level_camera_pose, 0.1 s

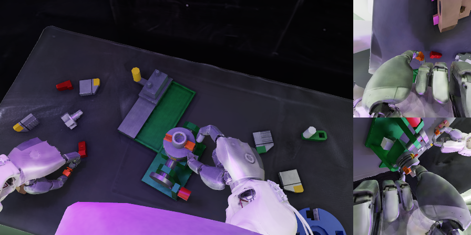R 42 625 195, -62 70 36, -51 -1 -86, 30, tips -45 -74 199, -41 -110 199, -21 -75 99, -2 -79 92, 15 -87 82. L -269 733 166, 9 100 0, 36 -3 93, 16, tips -42 85 194, -43 112 197, -20 75 102, 0 77 96, 19 83 84. Camera 796, 0 92 40, 100 0 0
R510656299438570536449499414030t500500500i500500500m500500500r500500500l500500500 L433683292509600500536497593016t500500500i500500500m500500500r500500500l500500500

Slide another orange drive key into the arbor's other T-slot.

R510656299438570536449499414032 L434682295506600502538496592000
